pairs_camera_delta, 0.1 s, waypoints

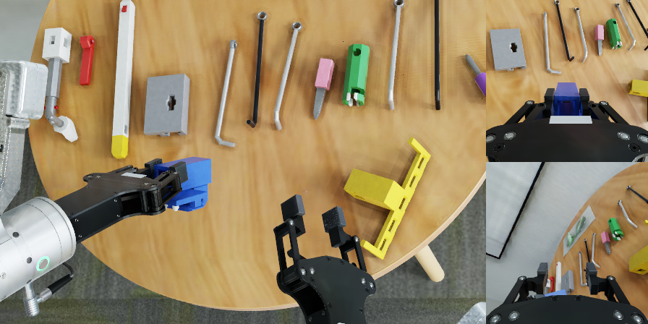R 61 51 593, -13 -86 50, 76 24 61, 41. L -78 11 681, 57 -32 75, 81 9 -58, 24. Camera 715, -29 -29 -91

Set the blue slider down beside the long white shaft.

R: position x=-27 y=+4 z=+5 rotation rx=-2.3 ry=-11.6 rz=+7.3 grip=-1 | L: position x=+4 y=+6 z=-7 rotation rx=-1.9 ry=+6.6 rz=-12.4 grip=-24
